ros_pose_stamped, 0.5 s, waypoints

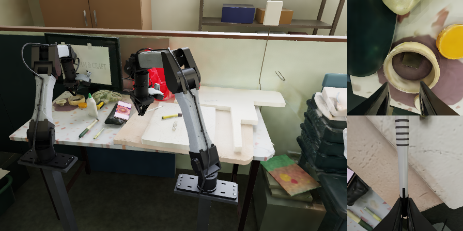R 265 11 110, 6 8 -99, -61 -78 -10, 9. L 475 480 65, 16 5 -99, -93 -34 -16, 40. Camera -603 -332 630, 84 19 -50, 23 -97 1
right_pose: {position: {x: 0.2652, y: 0.0114, z: 0.1096}, orientation: {x: -0.944, y: 0.326, z: -0.014, w: 0.049}}
right_gripper: {position: 0.0093}
left_pose: {position: {x: 0.4746, y: 0.4797, z: 0.0647}, orientation: {x: -0.818, y: 0.570, z: -0.049, w: 0.067}}
left_gripper: {position: 0.0398}

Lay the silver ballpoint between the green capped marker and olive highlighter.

right_pose: {position: {x: 0.2265, y: 0.1062, z: 0.0995}, orientation: {x: -0.976, y: 0.197, z: -0.005, w: 0.091}}
right_gripper: {position: 0.0034}
left_pose: {position: {x: 0.4439, y: 0.4673, z: 0.1264}, orientation: {x: -0.820, y: 0.571, z: -0.024, w: 0.034}}
left_gripper: {position: 0.0394}
